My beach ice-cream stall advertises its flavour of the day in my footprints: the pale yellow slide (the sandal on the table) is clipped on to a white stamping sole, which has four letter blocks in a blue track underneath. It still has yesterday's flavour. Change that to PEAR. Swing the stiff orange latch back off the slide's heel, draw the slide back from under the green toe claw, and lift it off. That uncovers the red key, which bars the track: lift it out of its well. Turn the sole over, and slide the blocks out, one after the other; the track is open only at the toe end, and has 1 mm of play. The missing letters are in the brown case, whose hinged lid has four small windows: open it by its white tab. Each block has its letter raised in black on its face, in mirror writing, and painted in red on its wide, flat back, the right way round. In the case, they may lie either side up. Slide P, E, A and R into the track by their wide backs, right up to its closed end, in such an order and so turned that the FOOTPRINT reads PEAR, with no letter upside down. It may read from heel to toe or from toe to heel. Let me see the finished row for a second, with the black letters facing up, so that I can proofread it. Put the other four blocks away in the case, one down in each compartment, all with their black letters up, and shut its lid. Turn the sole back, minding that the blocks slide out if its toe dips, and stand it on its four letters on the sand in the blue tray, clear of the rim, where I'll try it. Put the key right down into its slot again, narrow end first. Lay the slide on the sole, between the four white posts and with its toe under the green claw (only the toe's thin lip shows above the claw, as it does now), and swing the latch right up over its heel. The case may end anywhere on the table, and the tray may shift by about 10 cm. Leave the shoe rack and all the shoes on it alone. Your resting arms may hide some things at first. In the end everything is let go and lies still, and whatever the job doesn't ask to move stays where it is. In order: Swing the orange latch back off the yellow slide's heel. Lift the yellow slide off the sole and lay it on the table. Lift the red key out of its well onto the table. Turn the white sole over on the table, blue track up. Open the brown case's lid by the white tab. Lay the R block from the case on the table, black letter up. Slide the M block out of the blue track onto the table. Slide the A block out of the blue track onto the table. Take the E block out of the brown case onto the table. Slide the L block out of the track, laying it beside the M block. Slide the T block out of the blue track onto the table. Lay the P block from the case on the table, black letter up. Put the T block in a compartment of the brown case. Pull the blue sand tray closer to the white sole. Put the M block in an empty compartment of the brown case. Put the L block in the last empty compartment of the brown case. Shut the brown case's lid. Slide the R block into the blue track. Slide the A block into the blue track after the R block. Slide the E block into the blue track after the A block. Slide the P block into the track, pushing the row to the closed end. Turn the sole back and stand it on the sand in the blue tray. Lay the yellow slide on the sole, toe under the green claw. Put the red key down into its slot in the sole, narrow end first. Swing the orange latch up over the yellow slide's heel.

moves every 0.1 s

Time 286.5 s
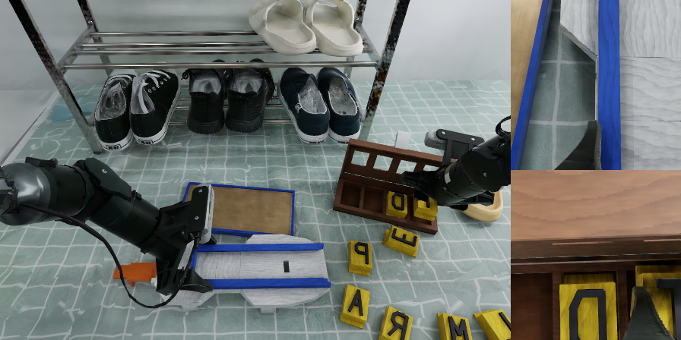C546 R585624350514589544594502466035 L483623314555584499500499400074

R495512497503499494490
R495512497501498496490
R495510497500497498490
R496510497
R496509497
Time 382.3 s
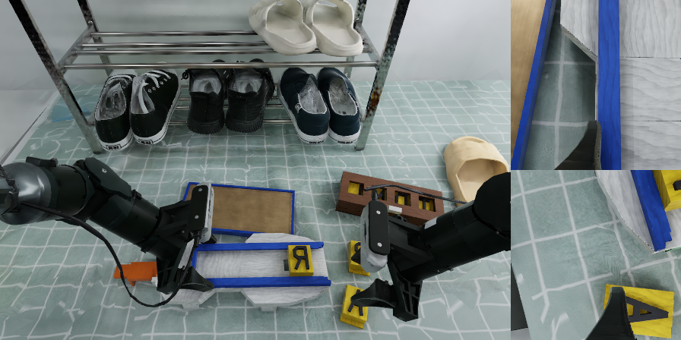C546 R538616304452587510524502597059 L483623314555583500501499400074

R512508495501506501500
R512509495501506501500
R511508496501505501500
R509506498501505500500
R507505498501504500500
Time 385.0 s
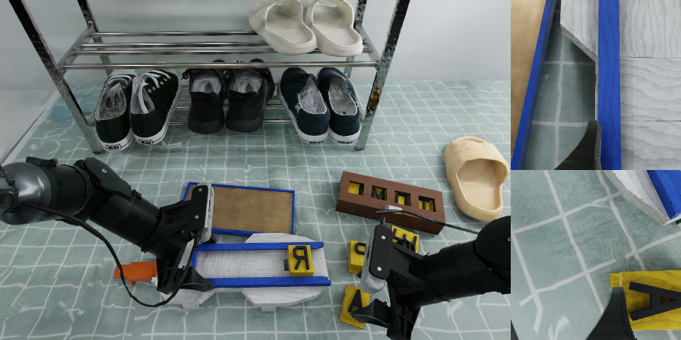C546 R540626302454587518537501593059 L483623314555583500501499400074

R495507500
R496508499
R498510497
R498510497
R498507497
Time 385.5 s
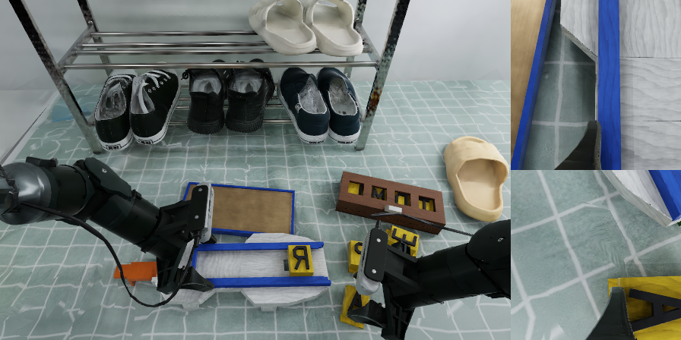C546 R540628303453587519537500593059 L483623314555583500501499400074

R498504497
R499504497
R499504497
R499504496
R499504497
R500503497
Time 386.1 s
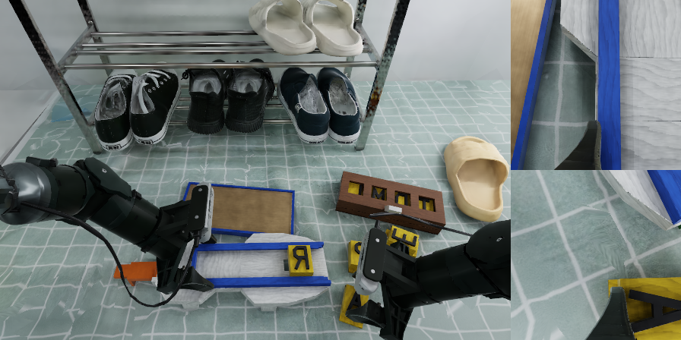C546 R539628303453586519537500593059 L483623314555583500501499400074

R500503497
R500503497
R500503497
R500503497
R500503497
R500503497
R500503497499499499460
R500503497499499499460
R502503500499500499460
R503504499499500498460
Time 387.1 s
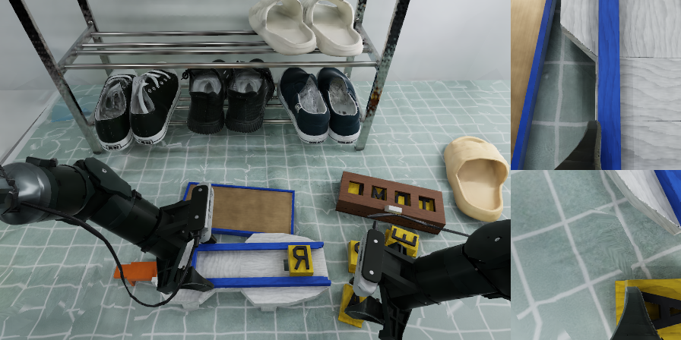C546 R538628302452586517536501593043 L483623314555583500501499400074

R503503499499500499460
R503503499499500499460
R502503499
R502503499
R502503499
R503503499
R503482501500498499490
R503461503500496499490
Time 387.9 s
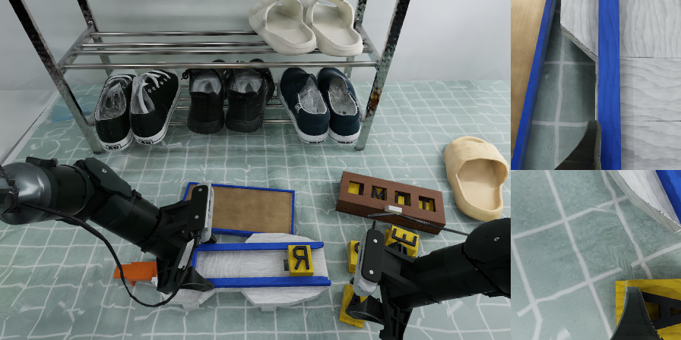C546 R539627302453587516534501594043 L483623314555583500501499400074

R502463507500489499490
R501473511500484500490
R500484513500480500490
R500489513500478501490
R500490513500477501490
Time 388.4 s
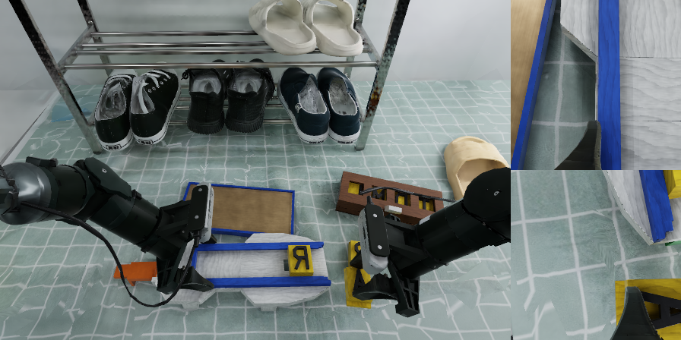C546 R539620306452588503511502599043 L483623314555583500501499400074

R501490513500477501490
R501490513501477501490
R502490513501477501490
R502491508501484501490
R501491507500486501490
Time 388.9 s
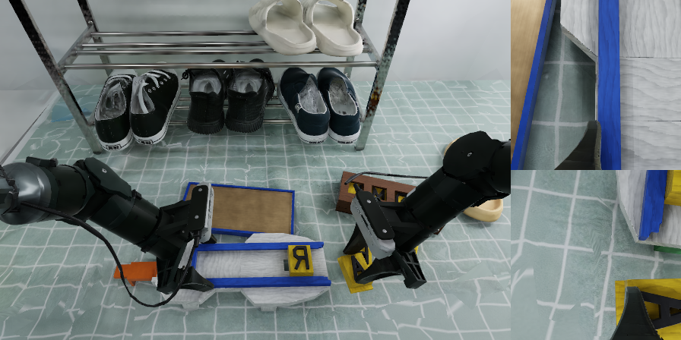C546 R539619311452587489483503598043 L483623314555583500501499400074

R500492507500487501490
R500491508500487501490
R498492505501491502490
R496493503501494503490
R494494501501497503490
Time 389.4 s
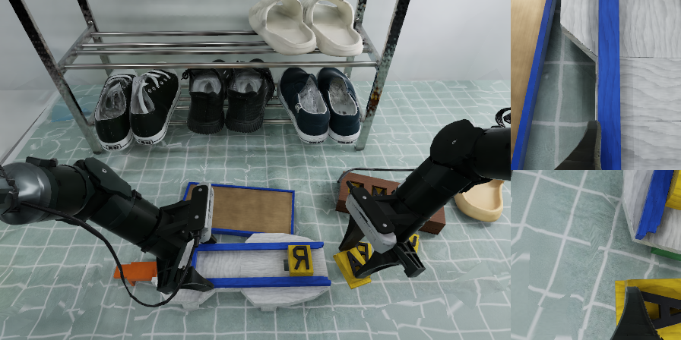C546 R538619313453587483470503595043 L483623314555583500501499400074

R494493501501498503490
R495492501501499503490
R496492502
R497492502
R497492502
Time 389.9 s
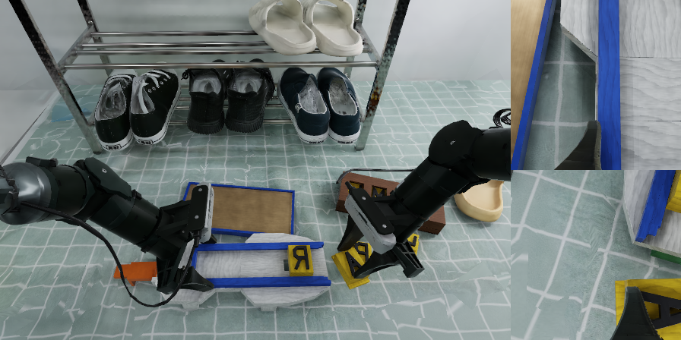C546 R537619313453586483469502595043 L483623314555583500501499400074

R497492502
R498493501
R499494500
R499496500
R499496500
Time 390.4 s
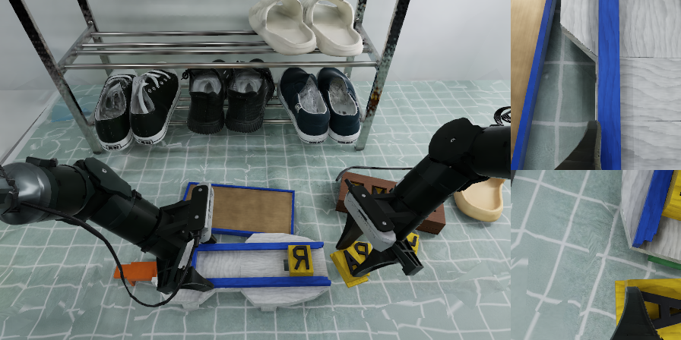C546 R537618313452586482469502595043 L483623314555583500501499400074

R500497501
hold
hold
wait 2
R503499504500501499490
R507497507499502499490
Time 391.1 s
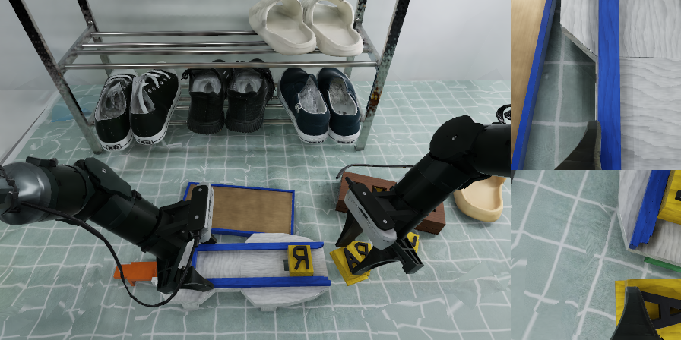C546 R537617313451586483468501595043 L483623314555583500501499400074

R503498506
R499501504
R496504501
R494506500
R494507500
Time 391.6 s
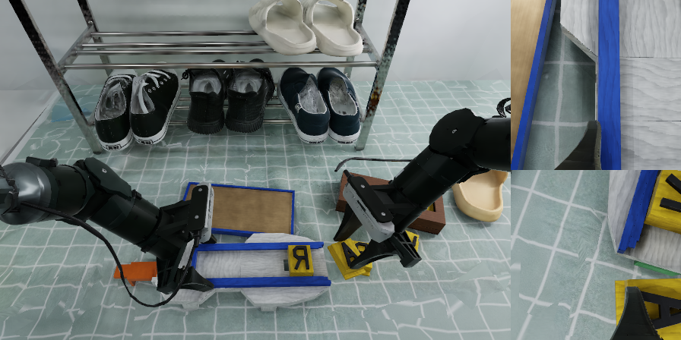C546 R536615315450585484469500595043 L483623314555583500501499400074

R494508501
R495510502
R496511502
R497509503
R498508503
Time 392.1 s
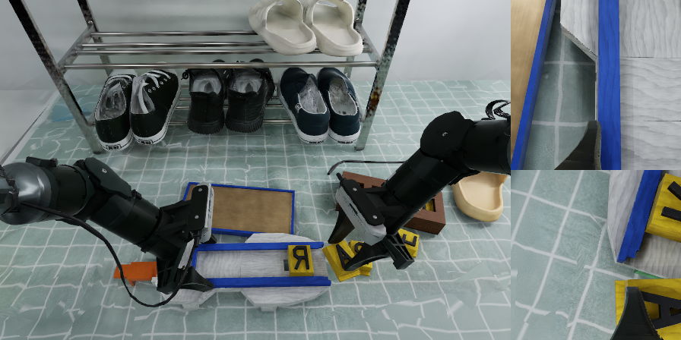C546 R534616314451586483468501595043 L483623314555583500501499400074

R498507504
R498506506
R498505507
R498505508
R498505507
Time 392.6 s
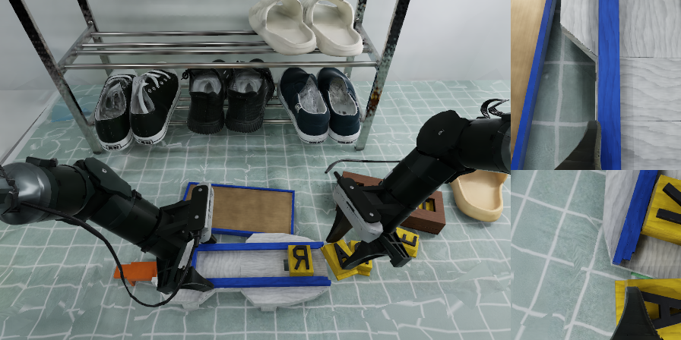C546 R533617315451585482468502595043 L483623314555583500501499400074

R497505508
R497504509501503499490
R497504509501504499490
R497504509502504499490
R498504509502503500490
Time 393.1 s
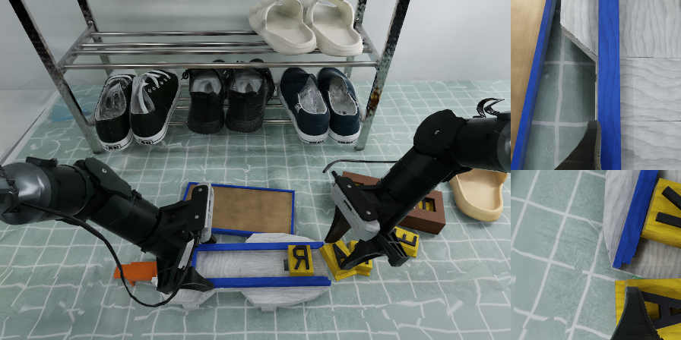C546 R532617315451585481469503595043 L483623314555583500501499400074

R498504509502502500490
R499504508502502500490
R498504508502503500490
R498504508502503500490
R499503507
R499502507
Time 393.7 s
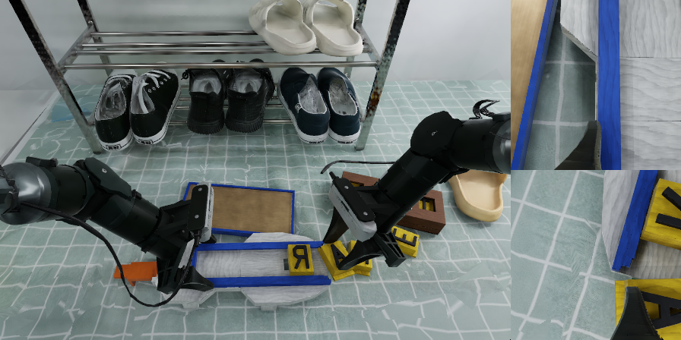C546 R532618315451585481470503595043 L483623314555583500501499400074

R500501505
R500500505
R500500504
R500500502
L500500498
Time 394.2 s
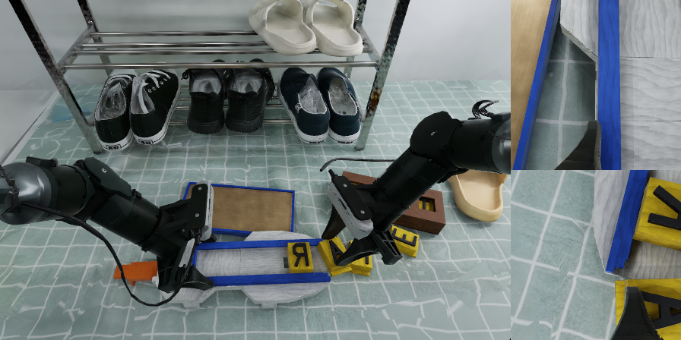C546 R531618317451586485472501596043 L483623315555584501503499400074

R501499497 L500500497
R501499497 L500500497
R501499497 L500500497
R501499498 L501500498
R501499498 L500500498
R501499498 L500500498
L501500498
R500500501499501500490 L501500498
R498500504499503500490
R497500503499506500490
R496500502500508500490 L500500498
R494500500500510500490
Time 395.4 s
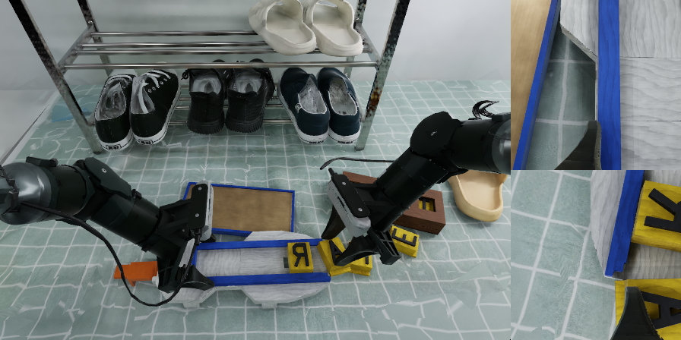C546 R531618317450585485477503597043 L483623315555584501503499400074

R493500500501513500490
R491500499501514500490
R489499499501515500490
R485499498501513500490
R481499497501510501490
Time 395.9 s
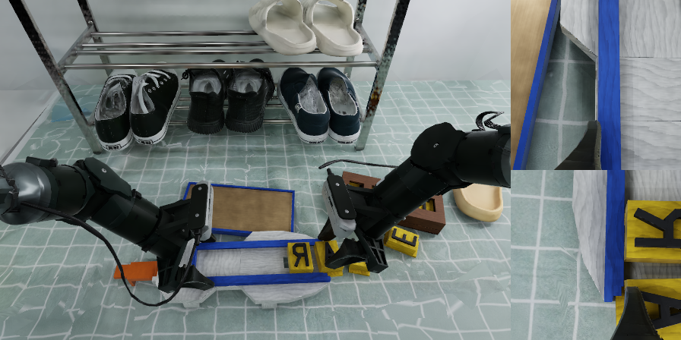C546 R528618317450586494495504600043 L483623315555583501503499400074

R479499498501506501490
R480499499501503501490
R483499499
R488500500
R489500501
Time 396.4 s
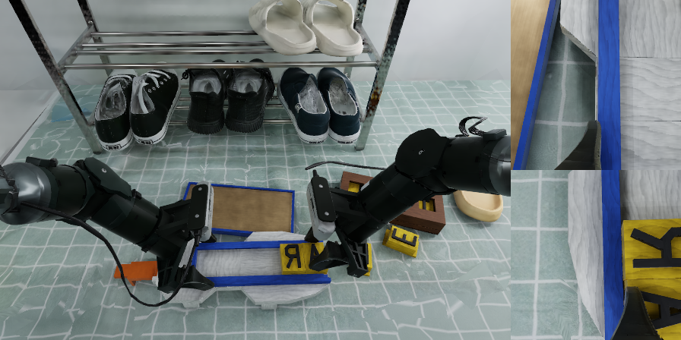C546 R523618316449586497499503600043 L483623315555583501502499400074

R488500502
R486499501
R486499501
R487500501
R490500502
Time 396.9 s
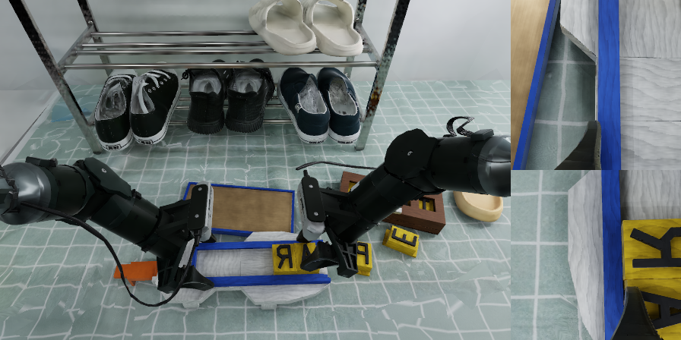C546 R519618316449586496499503600043 L483623315555583501502499400074

R493500502
R495499502
R495500502
R495500502
R496500502
R498500502
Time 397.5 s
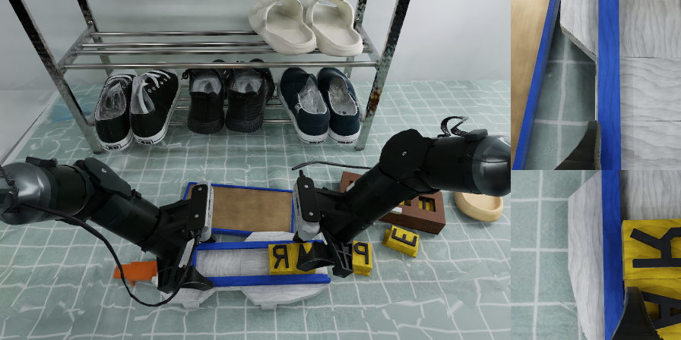C546 R518618316449586496498503600043 L483623315555583500502499400074

R500500502
hold
hold
hold
R501500501501500500517
R501500501501500500517
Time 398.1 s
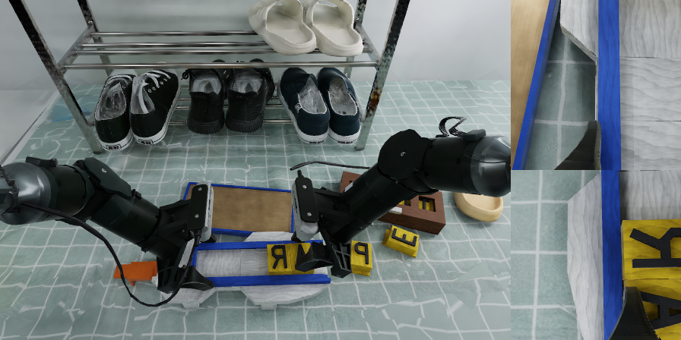C546 R517618316449586497498503600044 L483623314555583500502499400074

R501500501501500500514
R502501497
R502501496
R502501496
R501501496
R501501497
R501501497
R503487497499502499500
R505474498499504499500
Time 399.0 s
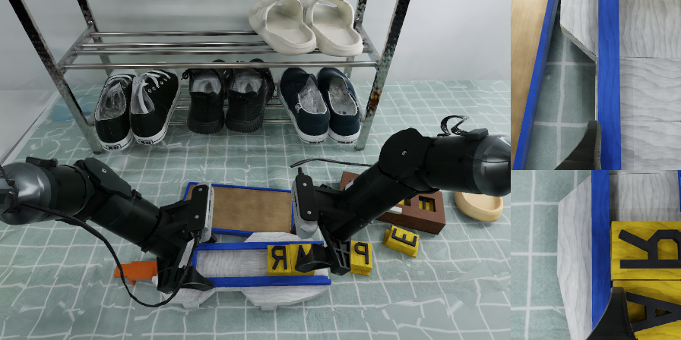C546 R517616317449586499500501600059 L483622314555583500500500400074

R510479501499512500500
R514489502499518500500
R518500502498521500500 L499501502499496500490
R520505504499523499500 L499501502499496500490
R519505505499523499500 L499500502499496500490
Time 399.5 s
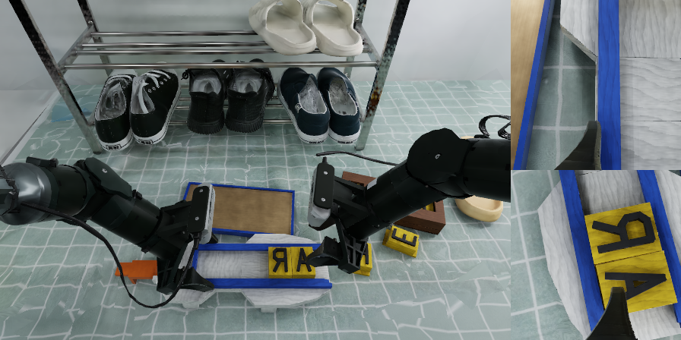C546 R522613317450586509521502598059 L483622314555583500498501400074

R519504506500524500500 L499500503499496500490
R519504506500524500500 L499500503499496500490
R519504505500523500500 L499500503499496500490
R518504505500523499500 L499500503499496500490
R518504505500523499500 L499500503499496500490
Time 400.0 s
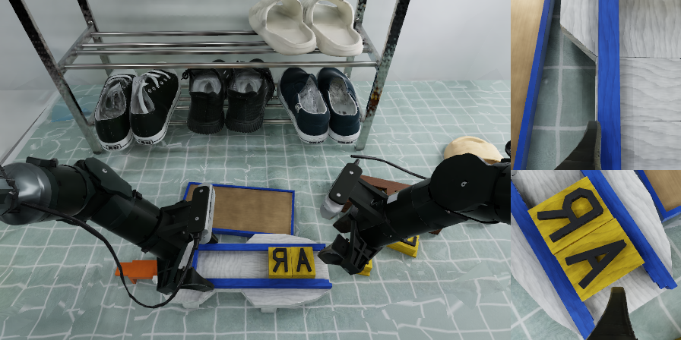C546 R531615319457586526556503583059 L483622314555583500498501400074

R518503505501523500500 L499500503499496500490
R517503505501522500500 L499500503499496500490
R516503504501522500500 L499500503499496500490
R516503504501522500500 L499500503499496500490
R516503504501523501500 L499500503499496500490
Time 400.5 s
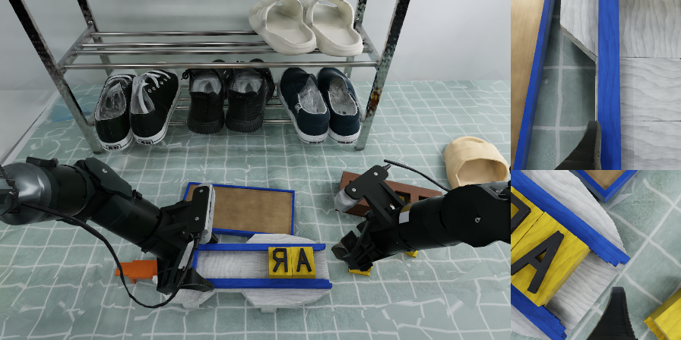C546 R539616321469587538580502560059 L483622314555583500498501400074

R516503504501522501500 L499500503499496500490
R516502504500522501500 L499500503499496500490
R516502504500522500500 L499500503499496500490
R516503504500522500500 L499500503499496500490
R518505502500522499500 L499500503499496500490
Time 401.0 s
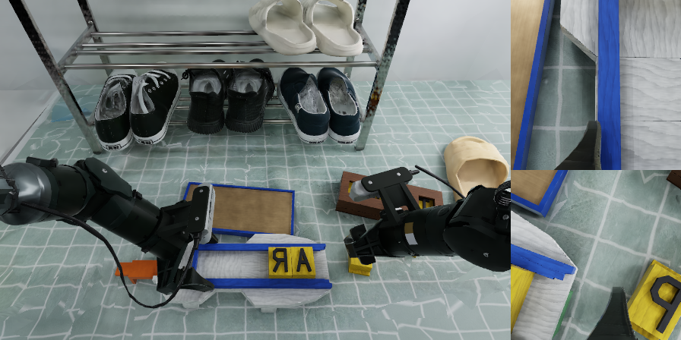C546 R547618323483587547595502531059 L483622314555583500498501400074

R519506501499523499500 L499500503499496500490
R520506501499523499500 L499500503499496500490
R520505502500523499500 L499500503499496500490
R520506502499523498500 L499500503499496500490
R520507502499523498500 L499500503499496500490
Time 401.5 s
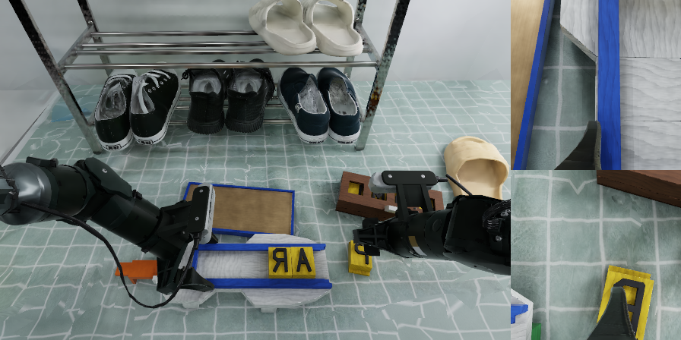C546 R554619324498587550600503498059 L483622314555583500498501400074

R521508503499523497500 L499500503499496500490
R520506504499522497500 L499500503499496500490
R518504504500521498500 L499500503499496500490
R514503504500516498500 L499500503499496500490
R512503503500513498500 L499500503499496500490
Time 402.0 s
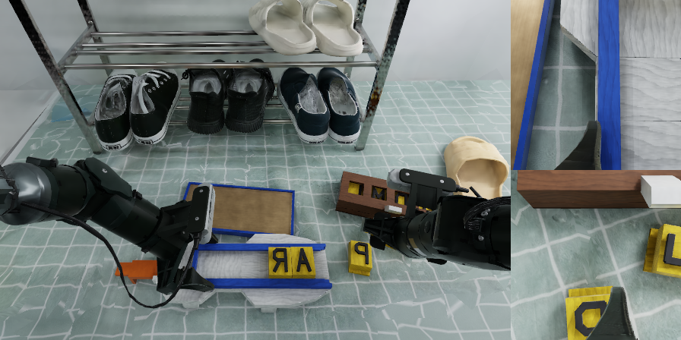C546 R561621325513587547595503470059 L483622314555583500498501400074

R510503503500511497500 L499500503499496500490
R510502503500511497500 L499500503499496500490
R511502504500512497500 L499500503499496500490
R510502503500511498500 L499500503499496500490
R510502503500510498500 L499500503499496500490
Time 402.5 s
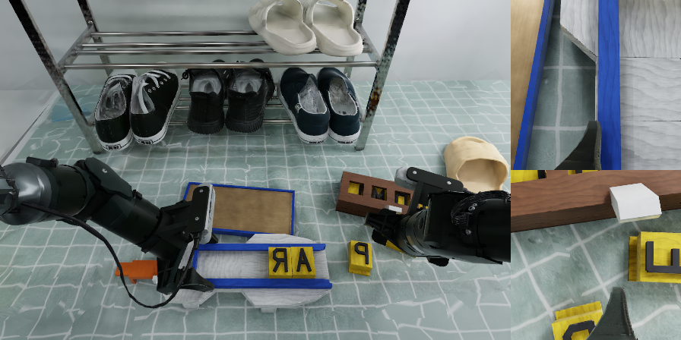C546 R564621325520587545590502456059 L483622314555583500498501400074

R508502502500507498500 L499500503499496500490
R506501502500504497500 L499500503499496500490
R504501502500502497500 L499500503499496500490
R504501502500501497500 L499500503499496500490
R503500502 L499500503499496500490
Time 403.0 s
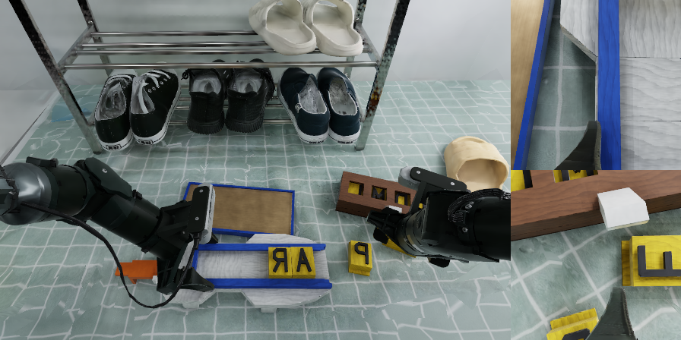C546 R565622325522587544588502452059 L483622314555583500498501400074

R503500501 L499500503499496500490
R503500501 L499500503499496500490
L499500503499496500490
L499500503499496500490
L499500503499496500490
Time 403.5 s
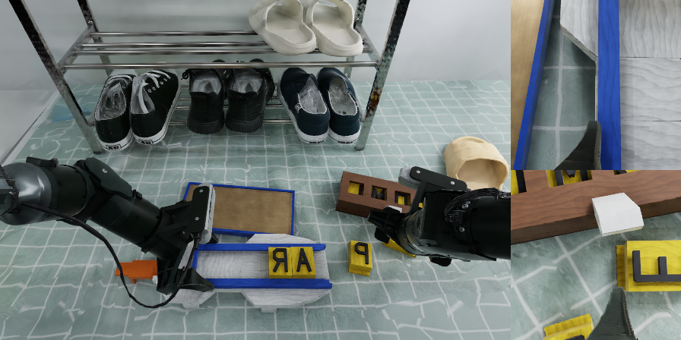C546 R566622326524587544588500452059 L483622314555583500498501400074

L499500503499496500490
L499500503499496500490
L499500503499496500490
R503505507500500500507 L499500503499496500490
R506508512500499500507 L499500503499496500490
R507509515 L499500503499496500490
R505508515 L499500503499496500490
R502505511 L499500503499496500490
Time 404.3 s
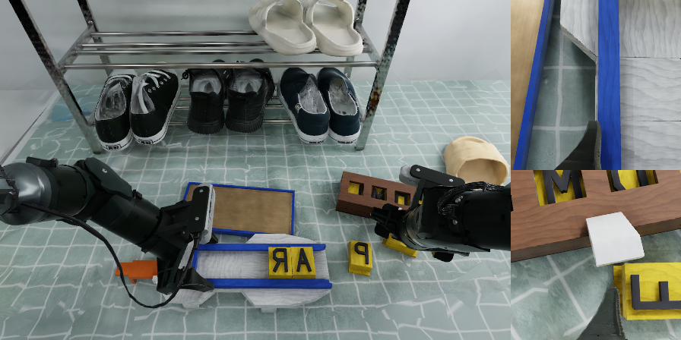C546 R569625329525587543588499452065 L483622314555583500498501400074

R501506508 L499500503499496500490
R501507505 L499500503499496500490
R501508504 L499500503499496500490
R500507503 L499500503499496500490
R500508501 L499500503499496500490
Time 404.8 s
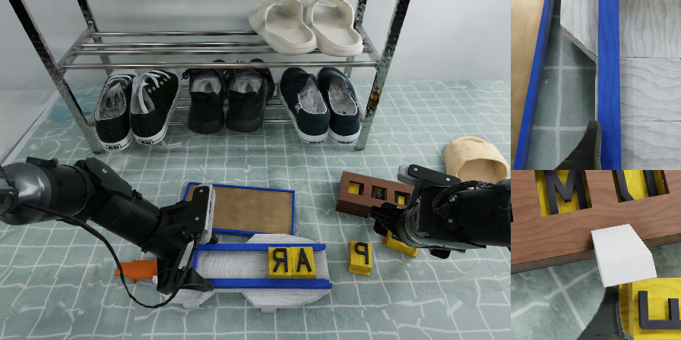C546 R569627332525586544588499453065 L483622314555583500498501400074

R500510499 L499500503499496500490
R501510498 L499500503499496500490
R501508497 L499500503499496500490
R501505498 L499500503499496500490
R501503498 L499500503499496500490
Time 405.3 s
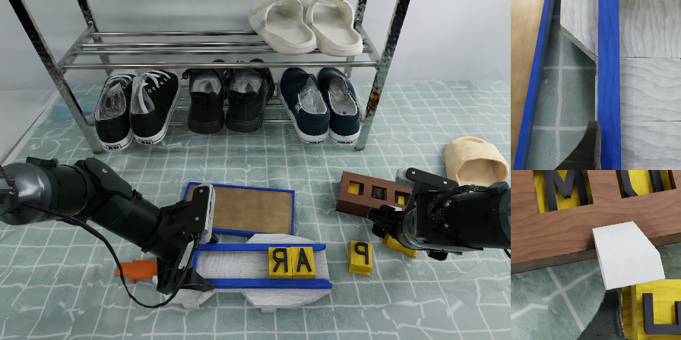C546 R569628332524586544588499453065 L483622314555583500498501400074

R501503498 L499500503499496500490
R500503498 L499500503499496500490
R500503498 L499500503499496500490
R500503497 L499500503499496500490
R501502498 L499500503499496500490
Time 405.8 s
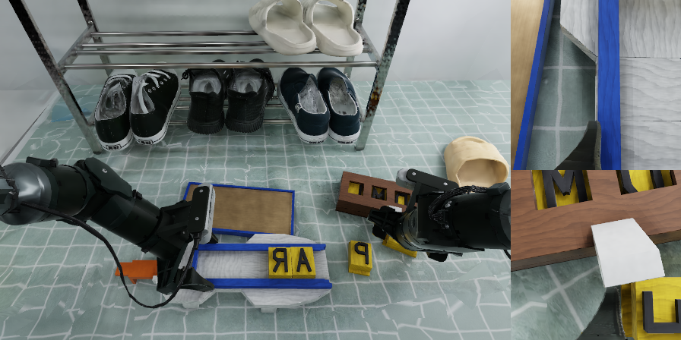C546 R569629332524587544588500453065 L483622314555583500498501400074

L499500503499496500490
L499500503499496500490
L499500503499496500490
L499500503499496500490
L499500503499496500490
R500500500500500500460 L499500503499496500490
R500500500500500500460 L499500503499496500490
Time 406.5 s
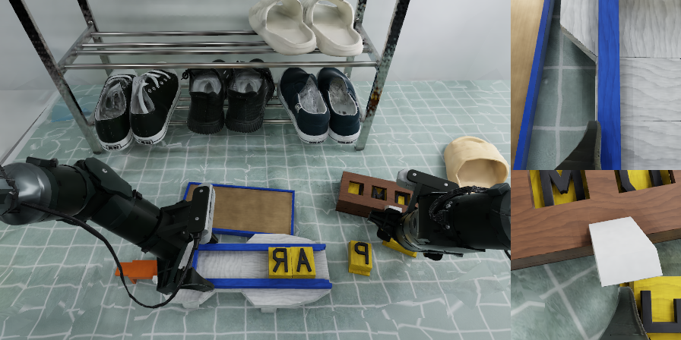C546 R569629331524587544588500453049 L483622314555583500498501400074

R500500500500500500460 L499500503499496500490
R500500500500500500460 L499500503499496500490
R500500500500500500460 L499500503499496500490
R500500500500500500460 L499500503499496500490
L499500503499496500490
L499500503499496500490
L499500503499496500490
L499500503499496500490
R498479499500497500490 L499500503499496500490
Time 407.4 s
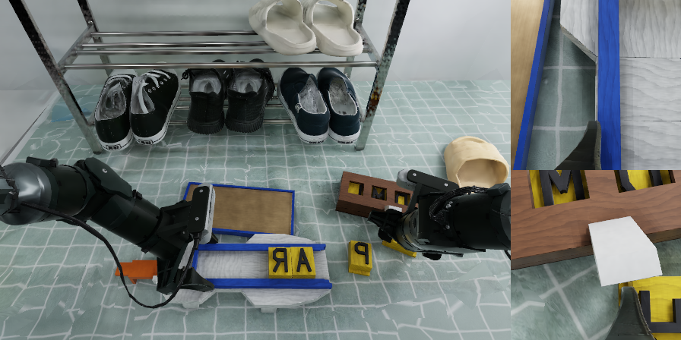C546 R569629331523587544588500453047 L483622314555583500498501400074

R497458499500495500490 L499500503499496500490
R494462498500488500490 L499500503499496500490
R492476497500482500490 L499500503499496500490
R490490496500477500490 L499500503499496500490
R489494495501475500490 L499500503499496500490
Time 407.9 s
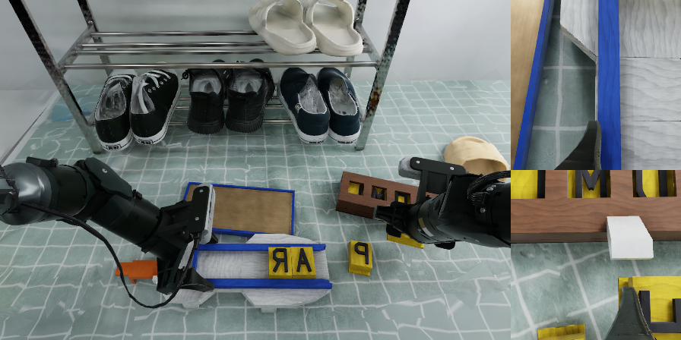C546 R567620330515588546596498472047 L483622314555583500498501400074

R486494496501475501490 L499500503499496500490
R486494496502475501490 L499500503499496500490
R486494497502475501490 L499500503499496500490
R486494497502475502490 L499500503499496500490
R486493497502475502490 L499500503499496500490
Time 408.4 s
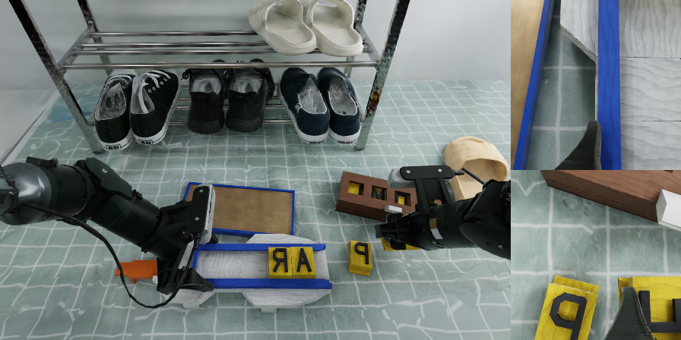C546 R563620327498589546600499506047 L483622314555583500498501400074

R485492497503475502490 L499500503499496500490
R486493497503475501490 L499500503499496500490
R486493497503475501490 L499500503499496500490
R487493498503475501490 L499500503499496500490
R486492498503475501490 L499500503499496500490
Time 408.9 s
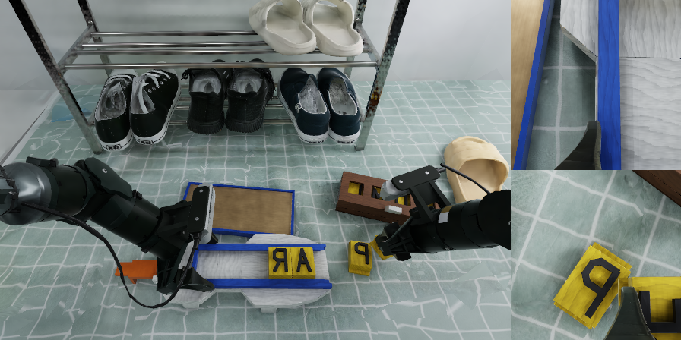C546 R558620325481589542592501540047 L483622314555583500498501400074

R487493497502475501490 L499500503499496500490
R486493496501475501490 L499500503499496500490
R486493496501475501490 L499500503499496500490
R485494496501475501490 L499500503499496500490
R486495496501475501490 L499500503499496500490
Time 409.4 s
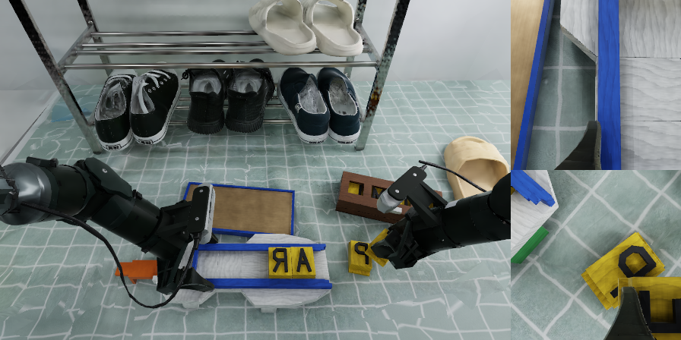C546 R554619322467588533573501569047 L483622314555583500498501400074

R486495496501475501490 L499500503499496500490
R486495496500475501490 L499500503499496500490
R486495496500475502490 L499500503499496500490
R486495494500474502490 L499500503499496500490
R486495494500474502490 L499500503499496500490
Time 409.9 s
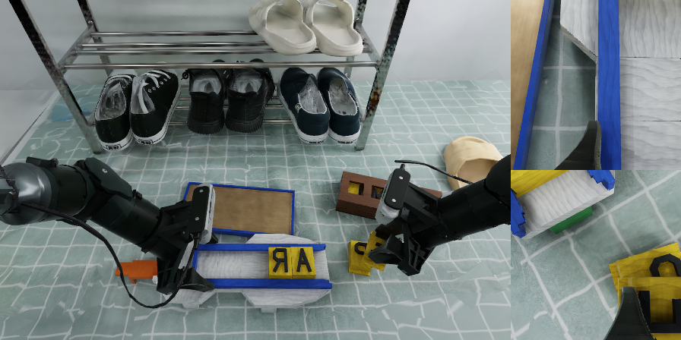C546 R550619321458588521548502588047 L483622314555583500498501400074

R485495494500474501490 L499500503499496500490
R485495494500475501490 L499500503499496500490
R486495493500474501490 L499500503499496500490
R487496492500474501490 L499500503499496500490
R487496491500473501490 L499500503499496500490
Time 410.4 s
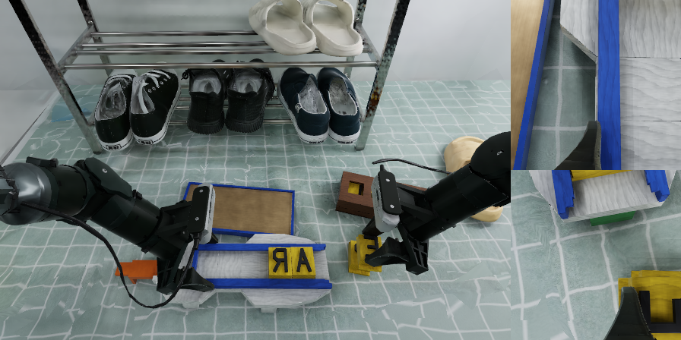C546 R546618318453588504514503599047 L483622314555583500498501400074

R486496491500473501490 L499500503499496500490
R486496491500473501490 L499500503499496500490
R486496490500473501490 L499500503499496500490
R487497492500478502490 L499500503499496500490
R487497493500483502490 L499500503499496500490
